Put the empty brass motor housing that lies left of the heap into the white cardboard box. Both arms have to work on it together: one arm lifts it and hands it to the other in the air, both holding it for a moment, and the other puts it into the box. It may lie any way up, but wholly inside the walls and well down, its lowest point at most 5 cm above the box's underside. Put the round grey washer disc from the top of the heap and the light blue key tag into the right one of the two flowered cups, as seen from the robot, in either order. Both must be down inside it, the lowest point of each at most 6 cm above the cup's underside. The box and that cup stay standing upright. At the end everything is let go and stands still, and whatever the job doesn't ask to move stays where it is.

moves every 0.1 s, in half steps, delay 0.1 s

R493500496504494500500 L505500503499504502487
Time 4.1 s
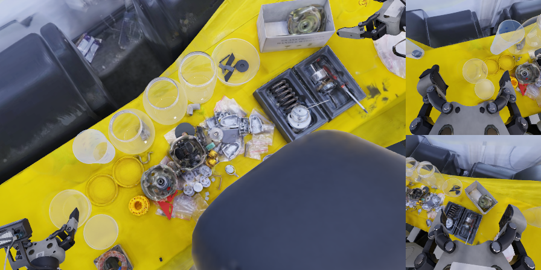C580 R577672351432557547556498583121e634681259 L411704242474560576594498534121e486688147

R487502490509490501500 L512500507496510502487
R474504480517482503492e514492469 L525500513492520505478
R464506474523474504492e517490464 L535500519491528507484
R465514468523472500491 L542498523490534508477
R463512469524472503495 L544498524489536507485
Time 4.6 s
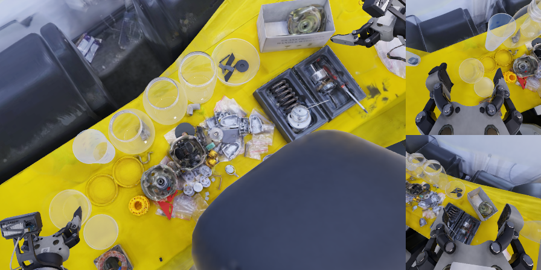C580 R570672346423548542540484590112e636680254 L418704245485564576599504516090e480687144

R460506469525472505493 L544498524488538509478
R461504472525472505500e528474477 L542498523488538509485
R461502472526472504494e575420475 L542500523489536507477e427472482
R461516463524468498500e591394484 L542500523489536507484e420464483
R459520459525464496494e567410500 L545504522488538509480
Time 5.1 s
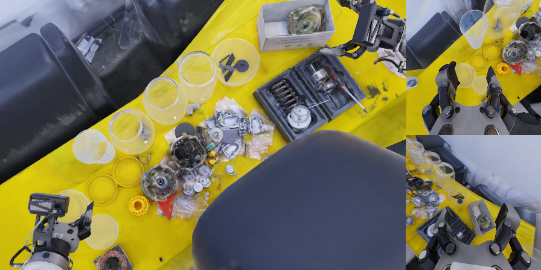C580 R561671340413535534520463591103e639677250 L429704251505571570598511483056e464682142

R457520458527464497495e542438511 L545504522488538509488
R456518460526466499493 L547510523488536509490e419462508
R460514465523468500495 L546518525488536509495e417456511
R461504472524470503494e509482528 L550532522487538511494
R461504472527470502500e516464535 L550540525488538509500
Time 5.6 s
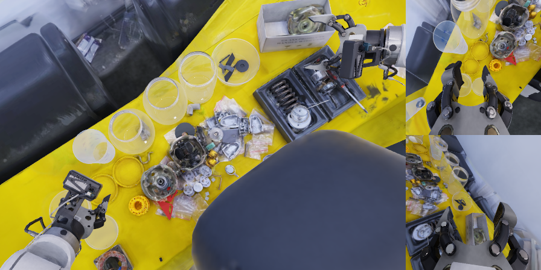C580 R551674331405528515495442581094e646667254 L442708256520579558586515451041e446675145

R460510469525470501493 L554544527489536507494e445484546
R461512468525470501495 L551544528488536509500e443484553
R463508471525472501493e513454549 L549544524488536509494
R468504476521474501500e513450549 L542536523490530508500
R477512480515480497500 L533526519492522505500e471492545
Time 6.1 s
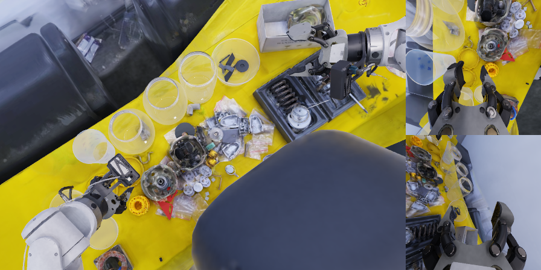C580 R542675324403524497479425562084e649659262 L454719262529586542565514426032e435673157

R481510484513484498500 L528520516495518504500e467482536
R480504486512486500500 L516520512494516506500
R483502490512486500500 L519518511495514504500
R487502490509488501500 L517512510497512501500
R490502494507492500500 L512510507497510501500e477480519
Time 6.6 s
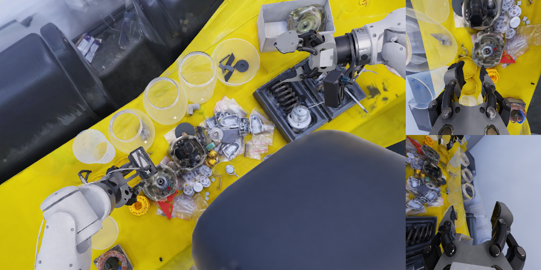C580 R538676321404525488472419552083e649654269 L460723265532588534554512417032e431672165

R491502495507494500500 L508508507499506502500e472472516
R491500495506494501500 L501508503498506503500
R491500495504494500500 L505508503496506502500
R493502496505494499500 L507508504
R493500496507494500500 L510506506499504502500e482482515
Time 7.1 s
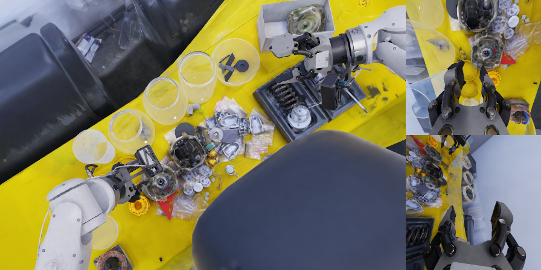C580 R536677319405525484470417546083e649653272 L462725266533589531550511414032e428670168

R493500496504496500500 L505506503499504502500e477474512
R497500498
hold
hold
hold
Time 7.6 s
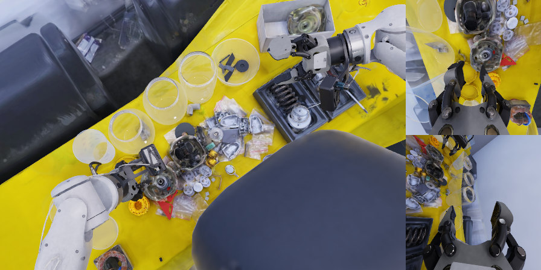C580 R535677319405526483470416545083e649652273 L463726266533590530548511413032e426668171

L502510504
L507520509498502499500
L514532511
L513534513497500498500e497502524
L514532511e493494524
L505522508
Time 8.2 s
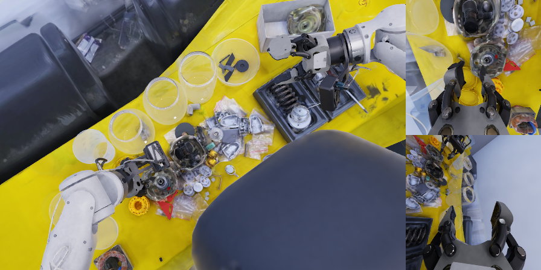C580 R535677319405526483469416544083e649652273 L465733269534590528548509413032e427669174

L506516506
L509514505
L507516504e492492514
L508514502e487486513
L502512501
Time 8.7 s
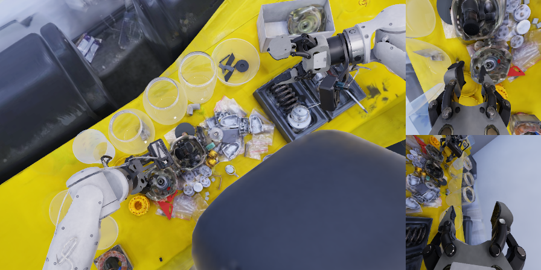C580 R535677319405526483469416544083e649652273 L466737270534590528548509413032e426669176

L502506501
L503508502
L505510503
L505510503e490488513
L504506500498502499468e489486510
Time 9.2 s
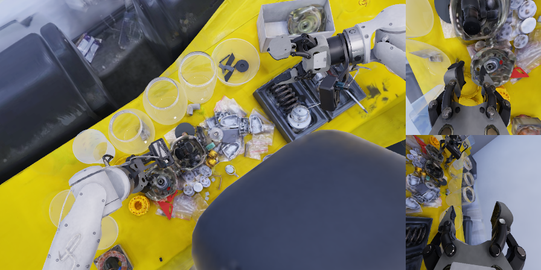C580 R535677319405526483469416544083e649652273 L467739271534590529549509413032e425668178

L498500499499502502468
L500500500500500500481
L503500499500500500490
L503500499500500500490
L503500499500500500490
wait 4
R489504491506494501493 L502486497
R480510483511488502493 L500472496
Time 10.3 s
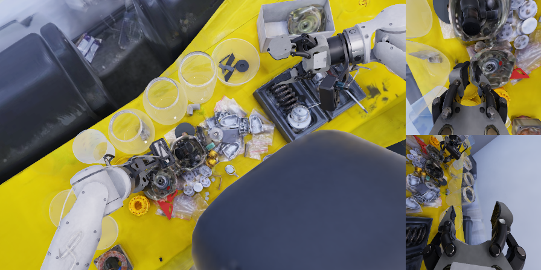C580 R534677319405525482470415542081e648650275 L467738270533590527548509413011e424666179

R465518468516480500491 L503448502500500496490
R456522460521476501495 L504428509501498494490
R465518468514480499500 L503440511
R472516472513482498495 L507444516505496491490
R470516473516482500495 L517436519502492485490e487476506
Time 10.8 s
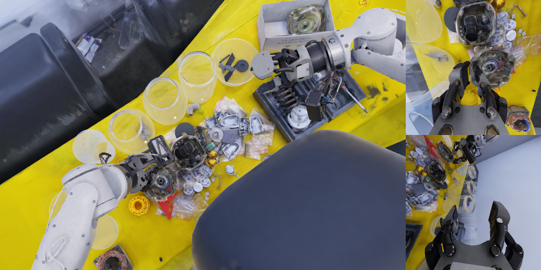C580 R526680312408526471466409524071e644640286 L470726270538588528550506413011e421662179

R465520468517480499500 L518426525503492483490e487476511
R479518476510486494500 L510450518503496490490
R480524474510486494500 L514458524502496492490
R471520471514484499500 L523450537502494489490
R466524464517478499500 L527438549504494486490
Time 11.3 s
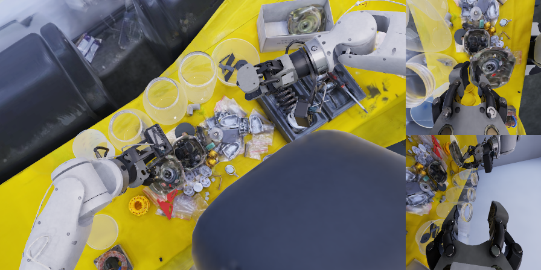C580 R518684306412530463465407507068e634624300 L475712276546583531555500416011e420660182

R468522465516480500492 L525448552503494488490
R471520471514482499492 L522460553503494490490
R476516474510486499495 L519468546502496492490
R479512481510488499500 L514474539501498494490
R484510484507490500500 L511478532503498495490
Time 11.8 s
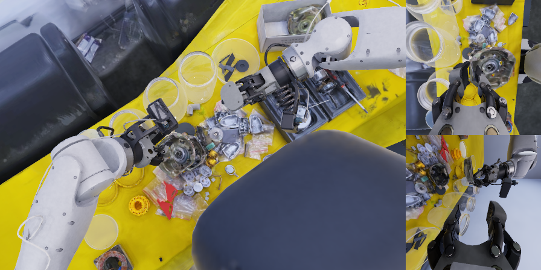C580 R512687299418535454465407490061e623617308 L481703287552579533558496418011e421661191

R489506491504496500500 L507486520
R491506492503496499500 L504488516501498498490
R492504490503496499500 L503486518499498497490
R492504490504496500500 L506486517
R492504493 L504490514501498498490
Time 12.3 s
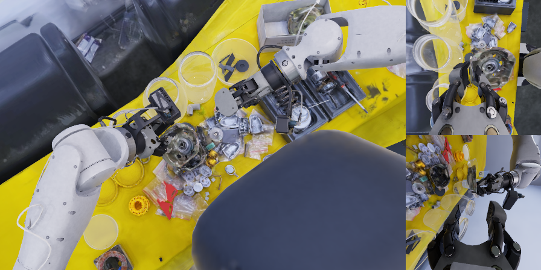C580 R509689298420537453466407485061e619616310 L483701291553578534559495419011e422661195

R493502491502496501500 L505492512
R495502492 L503492511502498497490
R496502495502496501500 L502490513
R493504496 L502492513
R495502497 L501492510
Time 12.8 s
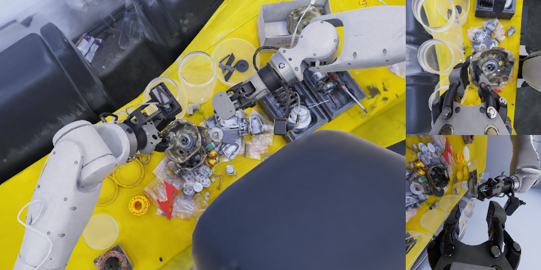C580 R508689296421537451467407483061e617616311 L484700293554576535559495420011e423661197

L500494504
L498496503
L498496503
L498496503
L498496503
L498496503
L499496502
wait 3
R488508493502498501500
R474514485503496502500
R460520477502494504500
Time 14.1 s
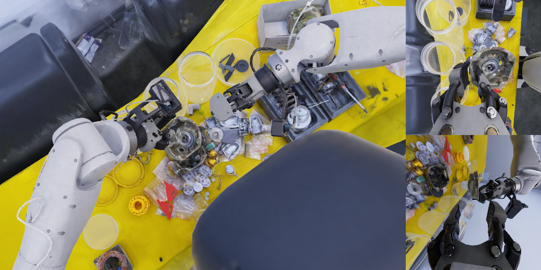C580 R505690295421537451468407482061e614617312 L484699293554576535559495420011e423661198

R457522475501494505500
R462522473501494503500
R474516480
R479512485
R479510488501498503500
